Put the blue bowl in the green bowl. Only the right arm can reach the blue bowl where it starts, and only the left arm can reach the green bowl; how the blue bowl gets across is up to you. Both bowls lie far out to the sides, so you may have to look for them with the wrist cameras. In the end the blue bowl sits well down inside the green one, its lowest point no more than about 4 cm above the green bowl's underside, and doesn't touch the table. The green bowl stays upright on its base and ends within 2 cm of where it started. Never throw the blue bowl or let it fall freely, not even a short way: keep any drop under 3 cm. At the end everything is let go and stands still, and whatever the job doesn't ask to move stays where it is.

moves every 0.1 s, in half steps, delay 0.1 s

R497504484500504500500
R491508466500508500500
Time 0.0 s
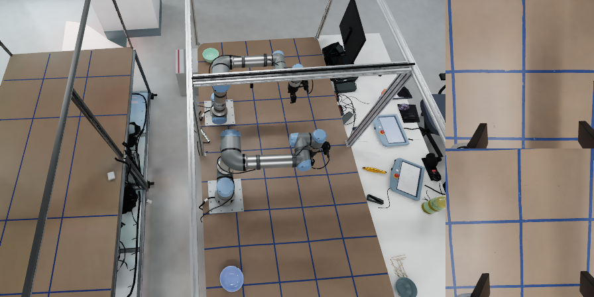C563 R627922437502600501505501400088 L616927560504600502508501400088

R484514437502514500500
R477518415502520500500
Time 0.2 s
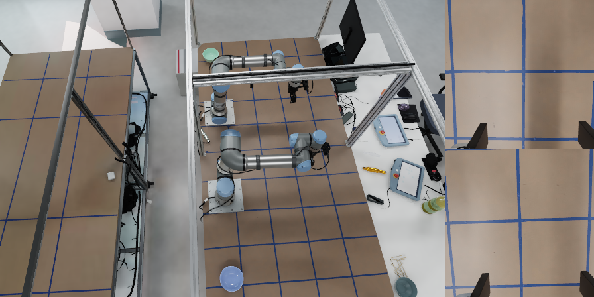C563 R626923434502600501503501400088 L616927560504600502508501400088

R464526387504528500500
R455530364504536500500
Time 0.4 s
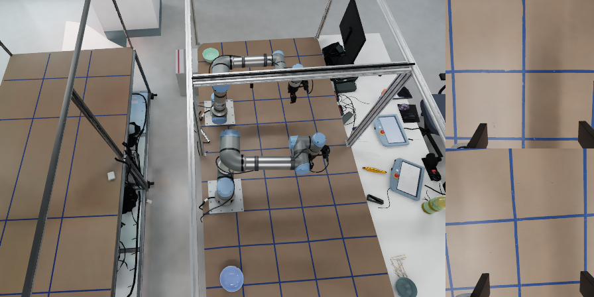C563 R624924429502600501499501400088 L616927560504600502508501400088

R442538340506544498500
R430542323506552498500
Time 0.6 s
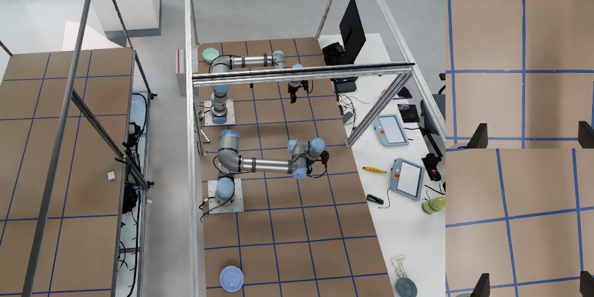C563 R622926420502600502491502400088 L616927560504600502508501400088

R419544313506558498500
R409546307506562498500
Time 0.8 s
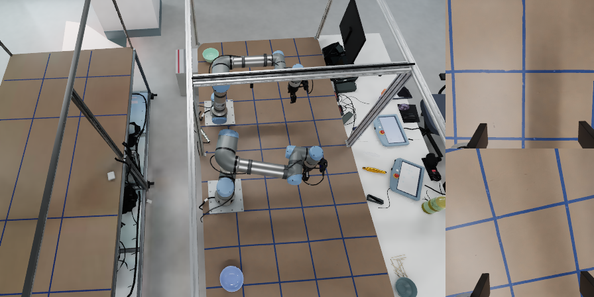C563 R617929409503600503480504402088 L616927560504600502508501400088

R401548306506566498500
R395548308506568498500
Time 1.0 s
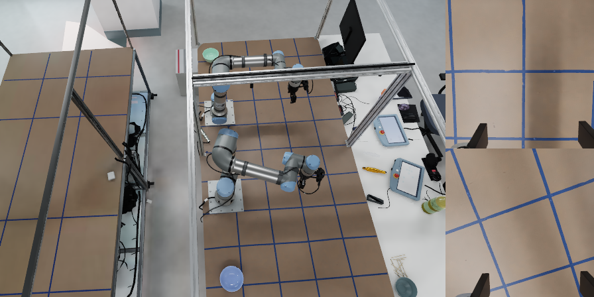C563 R612932397503600504467505406088 L616927560504600502508501400088

R387550310506570496500
R383550314506572496500
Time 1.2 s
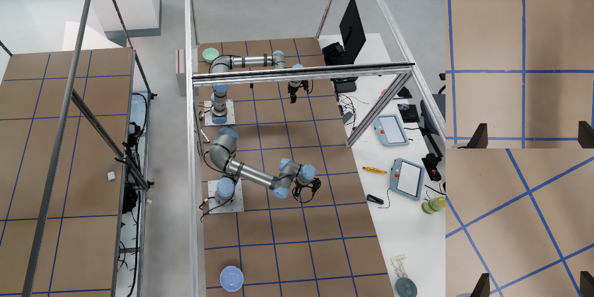C563 R606935386504600505454506411088 L616927560504600502508501400088

R377550317506574494500
R372550321506576494500
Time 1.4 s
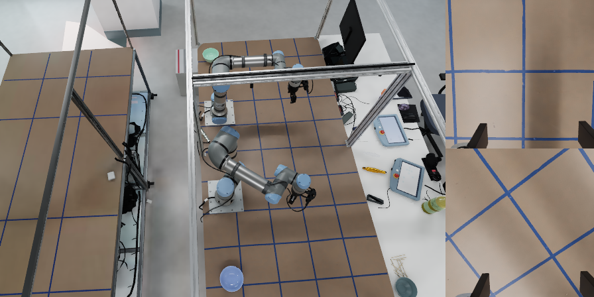C563 R599938374506600505441508419088 L616927560504600502508501400088

R366550325506578494500
R362550327506578492500
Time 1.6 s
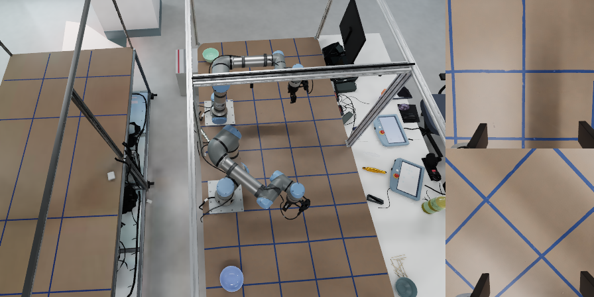C563 R591941363508600505429509430088 L616927560504600502508501400088

R358550331506578492500
R354550335506578492500
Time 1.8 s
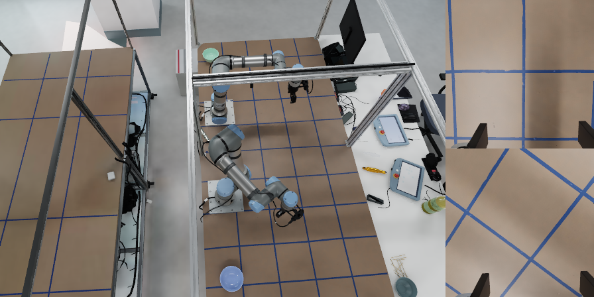C563 R583944353510599505419511442088 L616927560504600502508501400088

R348552338504578492500
R344552342504578492500
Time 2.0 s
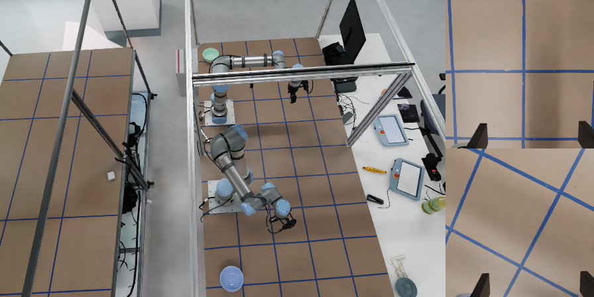C563 R574947343512599505411513456088 L616927560504600502508501400088

R339552348502578492500
R337554352502578492500
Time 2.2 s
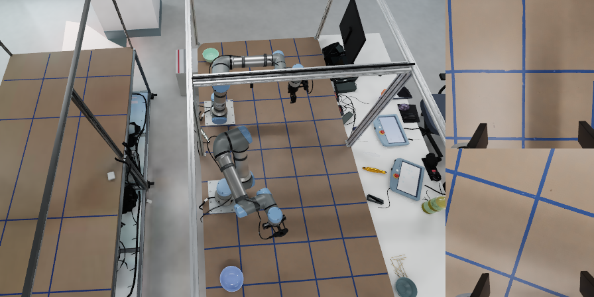C563 R565950333515599504405515472088 L616927560504600502508501400088

R333554356500578492460
R329556360500576492460
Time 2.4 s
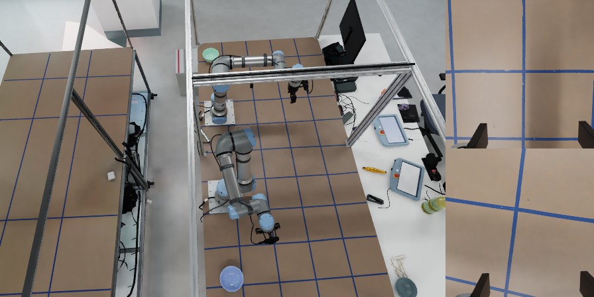C563 R555954324517599501402517487088 L616927560504600502508501400088

R325558366500576492460
R321558369500574492490
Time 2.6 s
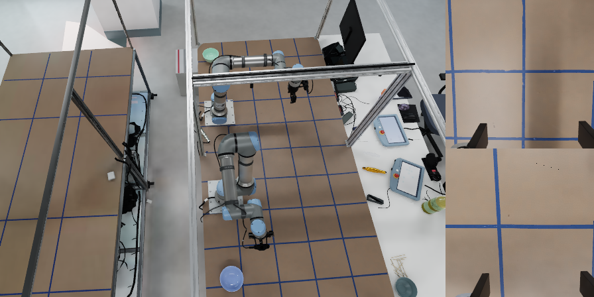C563 R545957316518598498402518503079 L616927560504600502508501400088

R316560375500572492465
R314560379498570492479
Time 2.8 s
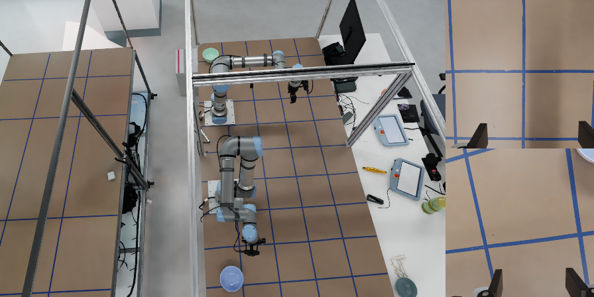C563 R534960308519598496404520518050 L616927560504600502508501400088

R310562387498568492494
R308562393498566492500
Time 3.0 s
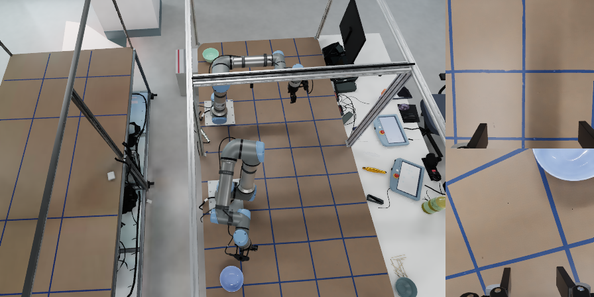C563 R523964300520598493408521532046 L616927560504600502508501400088

R315560405498560494500
R323558416498554494500
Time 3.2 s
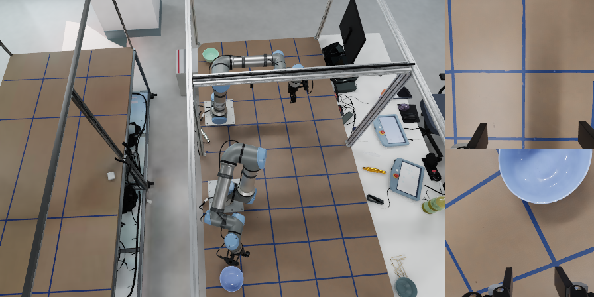C563 R512968294520597489413523544044 L616927560504600502508501400088

R340554428498546496500
R358548441498540496500
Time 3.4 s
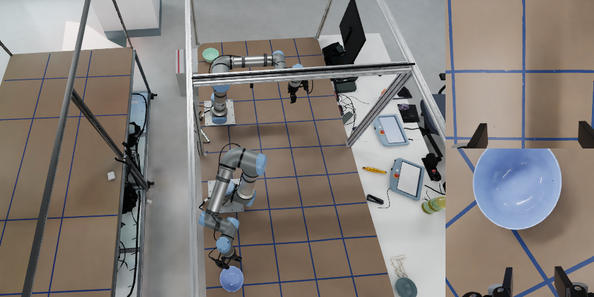C563 R501971289520597487419524553044 L616927560504600502508501400088

R382538452496530496500
R403532462498524498500
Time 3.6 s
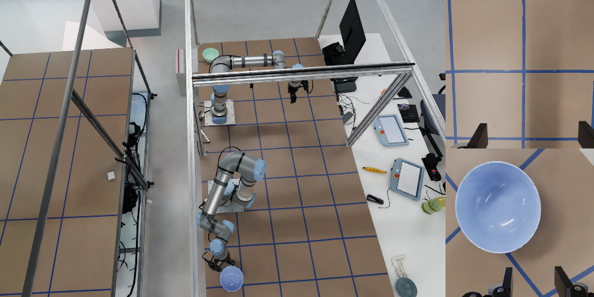C563 R493974286520597485423525559044 L616927560504600502508501400088

R433520474498516498500
R459512484498510500500
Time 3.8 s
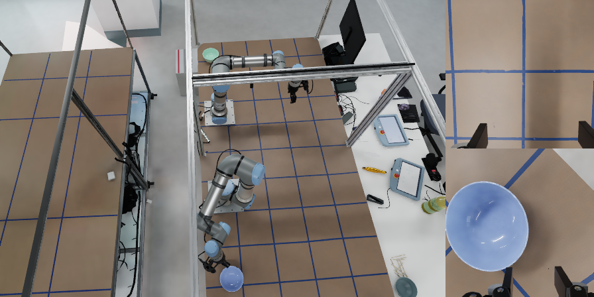C563 R488976284520597484426525563044 L616927560504600502508501400088

R476506491498506500500
R488502494
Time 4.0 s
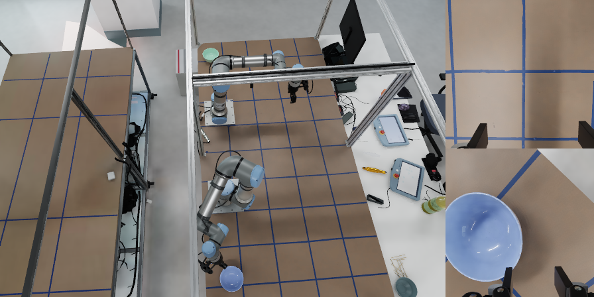C563 R486977283519597483427526564044 L616927560504600502508501400088

R494500496
hold
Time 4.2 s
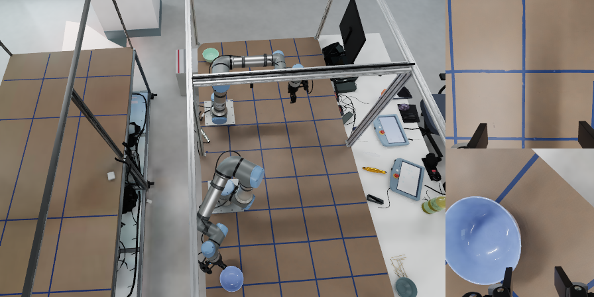C563 R485977283519597483428526564044 L616927560504600502508501400088

hold
hold
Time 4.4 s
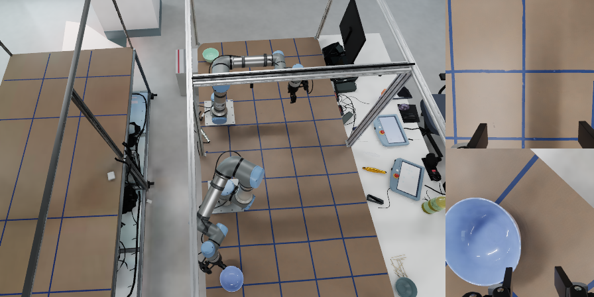C563 R485977283519597482428526564044 L616927560504600502508501400088

hold
R502512490
R507526480
R511546468
R515562461
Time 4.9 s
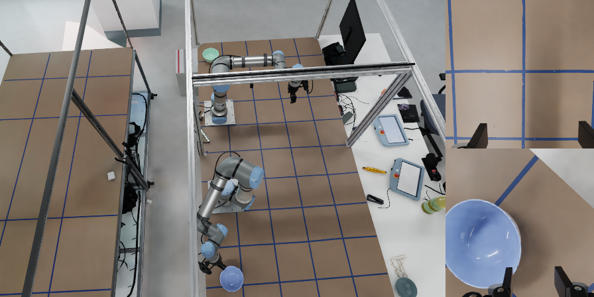C563 R485979281519597482428526565044 L616927560504600502508501400088

R519578461
R521588463
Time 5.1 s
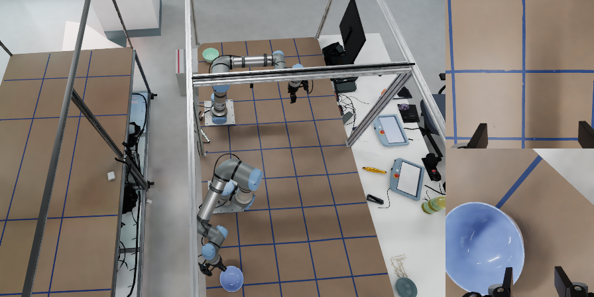C563 R486983279519597482428526564044 L616927560504600502508501400088

R521588471
R519584479
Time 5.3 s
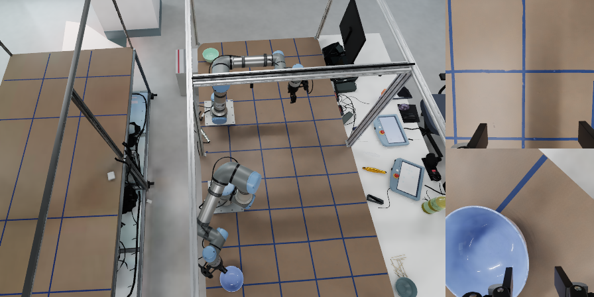C563 R487988276519597482428526564044 L616927560504600502508501400088

R517570485
R512556490
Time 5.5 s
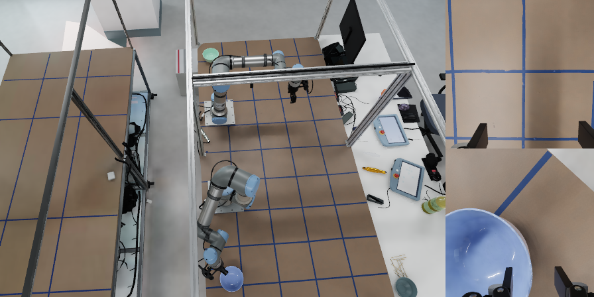C563 R488993275519597482428526564044 L616927560504600502508501400088

R508540494502500500460
R506526496502500500460
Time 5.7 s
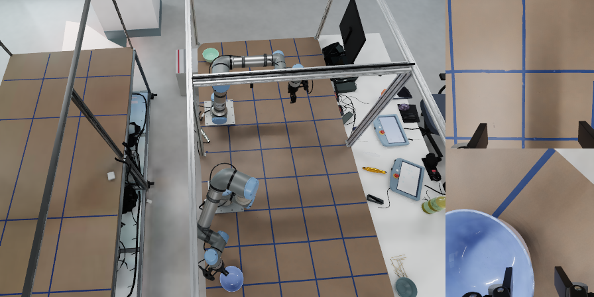C563 R489996274519597482428526564044 L616927560504600502508501400088

R504516498502500500460
R504508500
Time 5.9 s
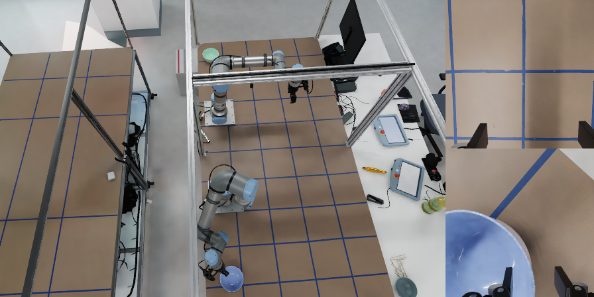C563 R489998274519597483428526565036 L616927560504600502508501400088

R502504500500500500465
R502502500500500500480
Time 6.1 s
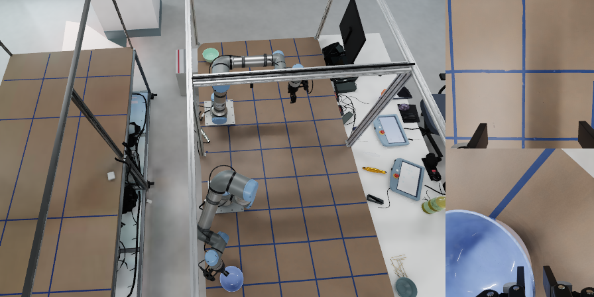C563 R489998274519597483428526565006 L616927560504600502508501400088

R500500500500500500494
hold
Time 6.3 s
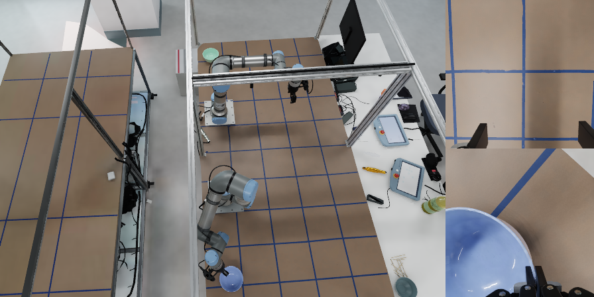C563 R489998274519597483428526565004 L616927560504600502508501400088

hold
hold
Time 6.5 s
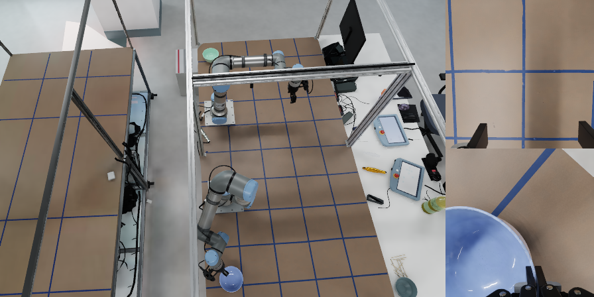C563 R489998274519597483428526565003 L616927560504600502508501400088

R504486504
R508472508
R525450517
R541432524
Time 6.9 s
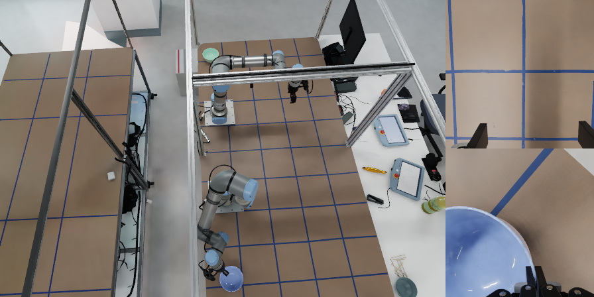C563 R490996275520597483428526565003 L616927560504600502508501400088

R573424537500490500497
R600422548500482500497
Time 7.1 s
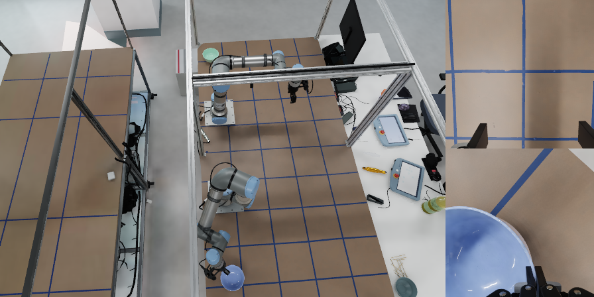C563 R493992277520597483428526565003 L616927560504600502508501400088

R634428565500470500497
R659434576500462500497
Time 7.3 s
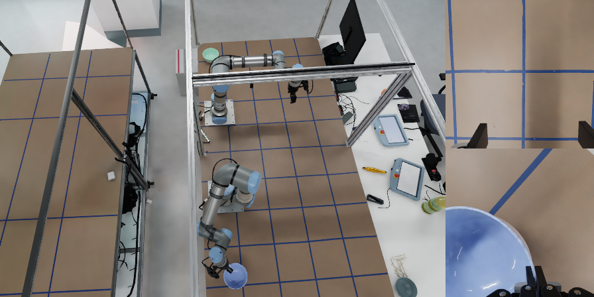C563 R499988280520597484426526562003 L616927560504600502508501400088

R677444590498456500497
R686452601498452500497
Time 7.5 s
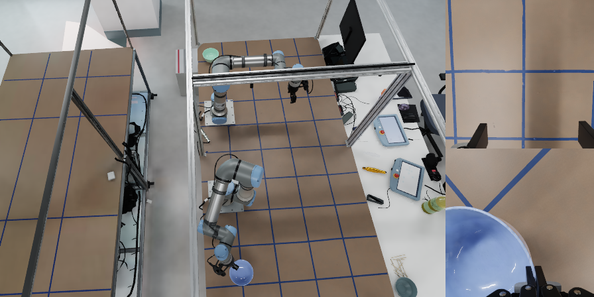C563 R509984284521597486421525555003 L616927560504600502508501400088

R690462613498448500497
R690470621500444500497
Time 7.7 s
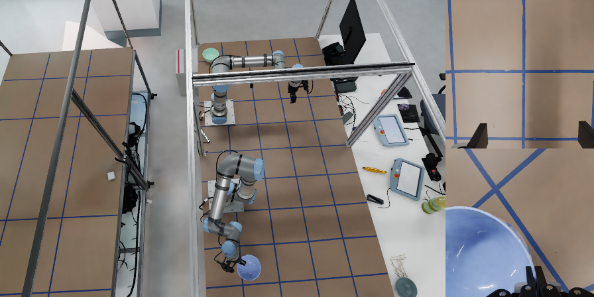C563 R521981290523597488415526547003 L616927560504600502508501400088

R687478631500442500497
R683482639500440500497
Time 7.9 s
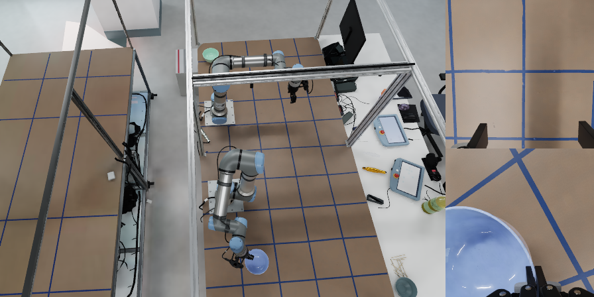C563 R532980298524597491410526536003 L616927560504600502508501400088

R677486646500438500497
R671488654500436500497
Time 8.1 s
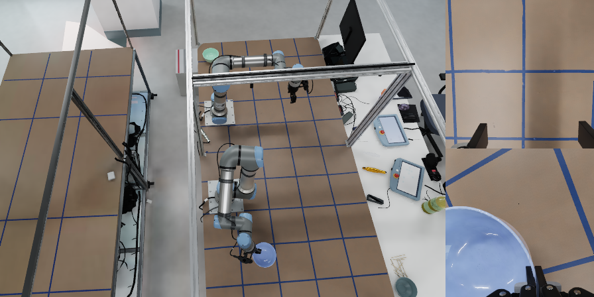C563 R543979306525597494407525525003 L616927560504600502508501400088

R662490664500434500497
R656492670500434498497
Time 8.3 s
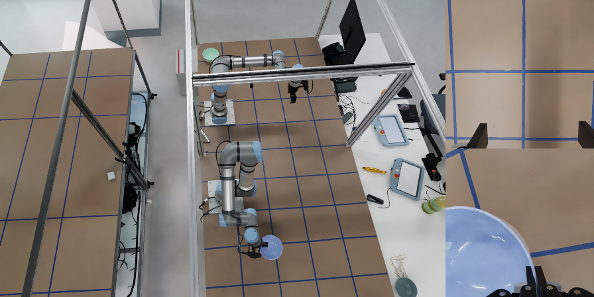C563 R554978315525597498404525512003 L616927560504600502508501400088

R646492679500432498497
R639494685498432498497
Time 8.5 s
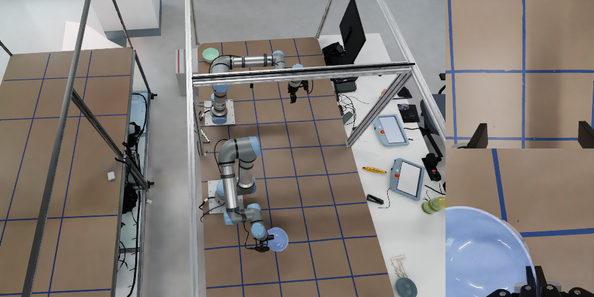C563 R563978325526597501403526499003 L616927560504600502508501400088

R629494693498432498497
R621496697498430500497
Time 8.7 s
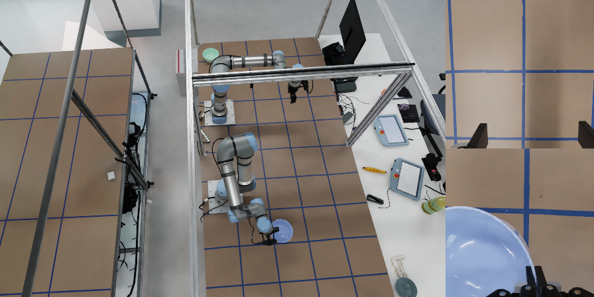C563 R571977337525597505405526485003 L616927560504600502508501400088

R609496704500430500497
R601498708500430500497
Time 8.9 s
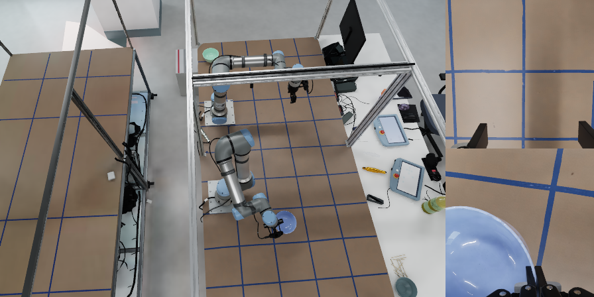C563 R579977348525597508408526471003 L616927560504600502508501400088

R586498713500430500497
R578498717500430500497
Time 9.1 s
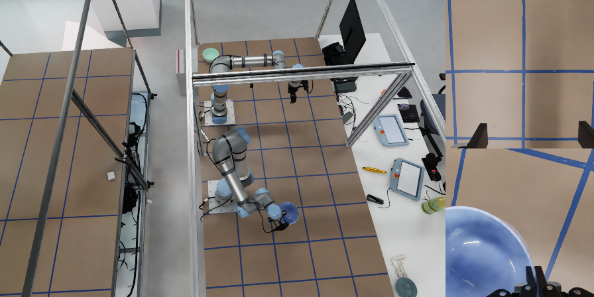C563 R585977361523597512413526458003 L616927560504600502508501400088

R564498720500430500497
R554500724500430500497
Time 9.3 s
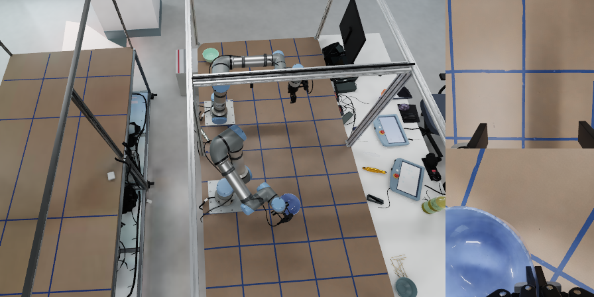C563 R590977374521597515420526446003 L616927560504600502508501400088

R542500726500430498497 L488508490
R532500727500432498497 L477518479496500500500
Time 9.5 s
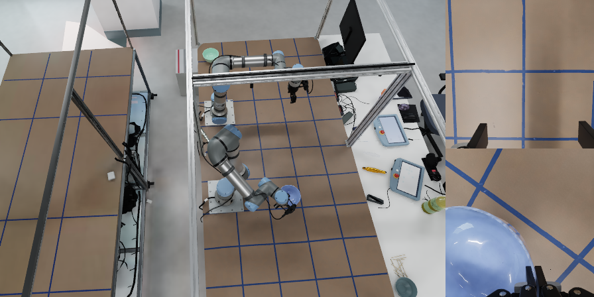C563 R593977388518597518429526435003 L616927560504600502508501400088

R520500729500432498497 L455532460494500500460
R508500728500434498497 L438544446490500500460
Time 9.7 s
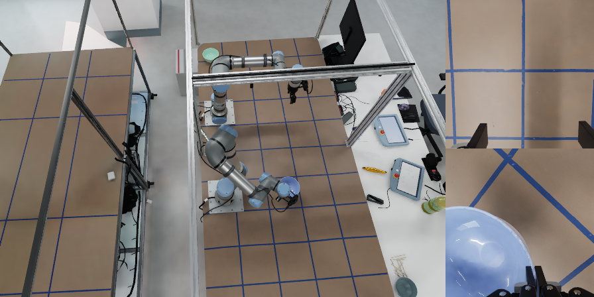C563 R594977401516597521439526425003 L614928558504600501508501400088

R494500730500434498497 L420556431486502501460
R484500730500436498497 L407566419482502501490
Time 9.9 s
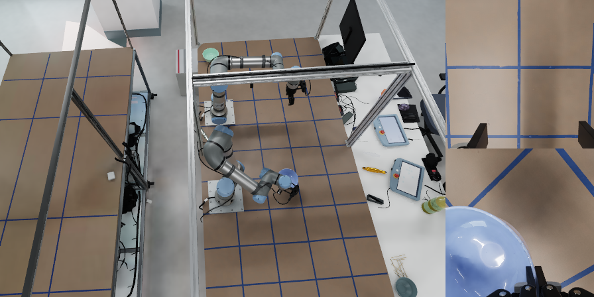C563 R595978415513596523450526417003 L610931555504600499508499400079

R470500727498438498497 L399572412480502501466
R460502727498440500497 L393576406478502501480
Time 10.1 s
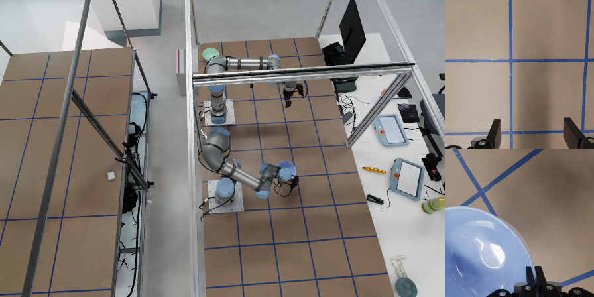C563 R594978429510596524462526411003 L605935550504600495507495400050

R448502722498442500497 L391576406478502501494
R438502720500444500497 L389578404478502503500
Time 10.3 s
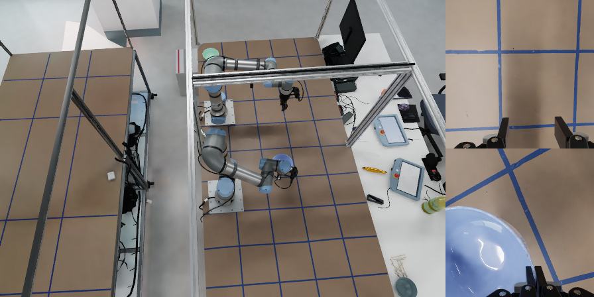C563 R591978443507597525473526407003 L598940544504599490507490401046

R433502706500448500497 L389578404478502503500
R429502694500452498497 L389578404478502503500
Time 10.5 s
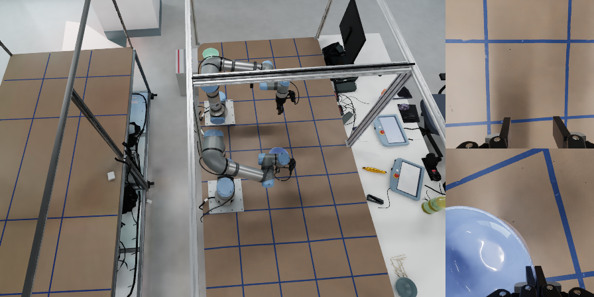C563 R587978456504597526484526405003 L592944538503599486507486401044

R432502670500460498497 L395574410480502501500
R435502650500466498497 L401570414482502501500
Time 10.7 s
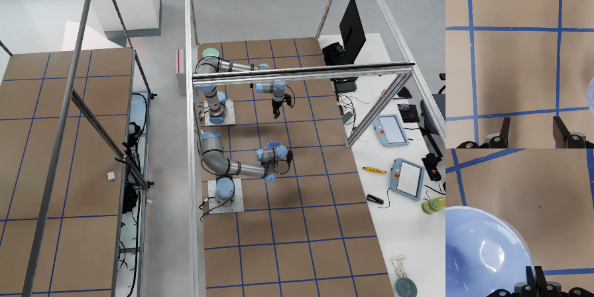C563 R583978467501597526493526404003 L585949533502598481507481402044

R446500620500472498497 L417558429484500501500
R452500598500478500497 L428550439488500502500
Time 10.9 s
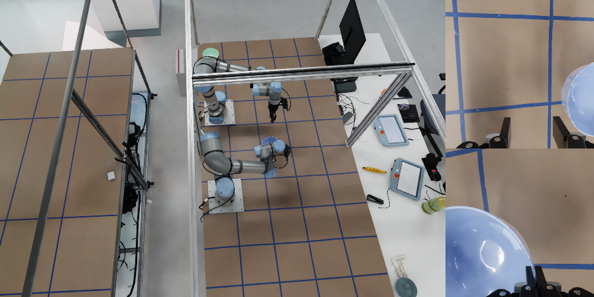C563 R579979476500597526500526403003 L580953528502597478506478403044

R468500565500486500497 L449534458492500500500
R480498541500492500497 L469522473
